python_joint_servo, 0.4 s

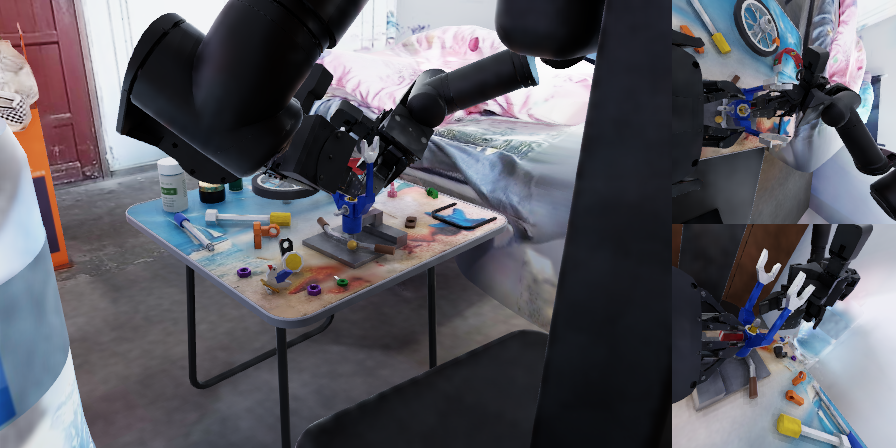R joints -31 -20 54 -53 -28 26 79, 351 -27 80, -40 84 -36, 70 3 -72, 16. L joints -7 44 -44 -108 14 22 -43, 335 37 125, 7 -81 -59, -99 -11 3, 46. Camera -349 657 461, 69 -61 -40, -66 -75 0
right.servo_j([-0.535, -0.341, 0.945, -0.928, -0.497, 0.457, 1.376])
right.gripper.move(0.016)
left.servo_j([-0.121, 0.768, -0.759, -1.892, 0.241, 0.382, -0.755])
left.gripper.move(0.046)

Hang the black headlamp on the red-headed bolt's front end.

right.gripper.move(0.000)
left.servo_j([-0.012, 0.801, -0.688, -1.979, 0.291, 0.483, -0.585])
left.gripper.move(0.047)
